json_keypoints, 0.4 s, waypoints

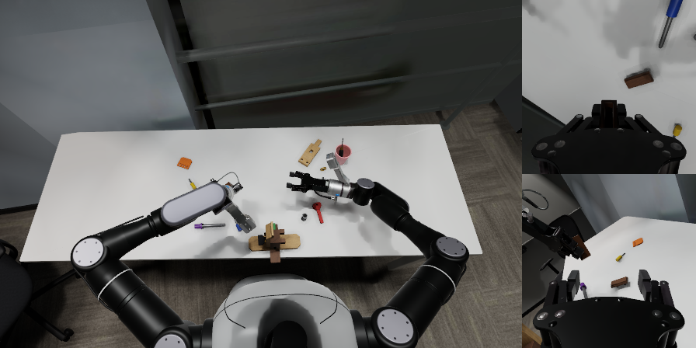R 492 -80 185, 27 96 -5, 83 -26 -49, 62. L 462 129 176, 42 -12 -90, -46 82 -33, 16. Camera 59 29 1159, 43 0 -90, -5 -100 -2
{"right": {"points": [458.9, -195.3, 191.7, 457.6, -69.1, 205.5, 525.8, -90.9, 164.7]}, "left": {"points": [412.0, 144.0, 283.7, 453.6, 144.2, 169.7, 470.4, 114.2, 181.6]}}

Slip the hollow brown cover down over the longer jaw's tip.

{"right": {"points": [459.1, -195.1, 192.1, 457.3, -68.8, 205.9, 526.4, -90.9, 164.8]}, "left": {"points": [397.3, 119.0, 280.1, 475.5, 120.1, 188.5, 478.2, 100.8, 192.7]}}
